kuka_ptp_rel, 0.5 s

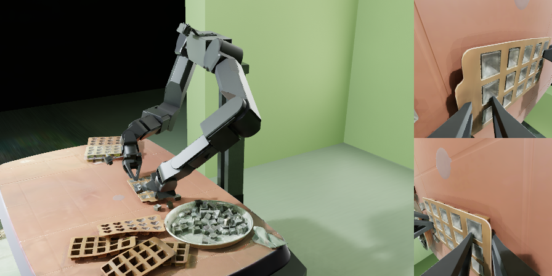R joints -24 -7 51 -74 -63 -38 57, 473 175 20, 0 64 -77, 5 -77 -64, 23. L joints 25 -67 -66 83 113 -9 -44, 420 347 21, 9 -63 -77, 8 -77 63, 22. Torso joints 41. Base. Camera 750 1871 810, -30 -89 -34, -95 32 0

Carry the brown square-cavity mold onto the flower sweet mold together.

R: PTP_REL {A1 -1.66, A2 0.94, A3 1.94, A4 -2.30, A5 -2.81, A6 -4.20, A7 -0.01}
R: GRIP(18.3)
L: PTP_REL {A1 0.26, A2 -1.85, A3 0.26, A4 2.80, A5 0.49, A6 1.86, A7 -0.18}
L: GRIP(16.8)
